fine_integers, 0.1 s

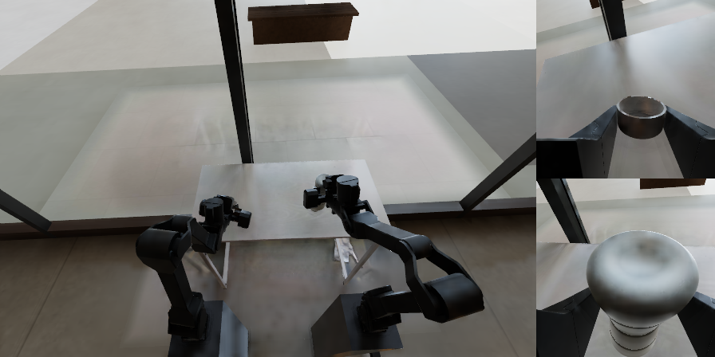R 391 -167 175, 86 19 -47, 16 -98 -10, 55. L 401 173 76, 85 -17 -49, -27 -95 -15, 34. Camera -95 23 845, 63 0 -78, -4 -100 -3
39107,-16713,17534,-25576,-1211,-15092,5492,40115,17324,7581,26590,-4898,15783,3423

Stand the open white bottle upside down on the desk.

39079,-16873,16710,-25694,-1892,-15324,4405,40071,17321,6918,26130,-4075,16091,2390
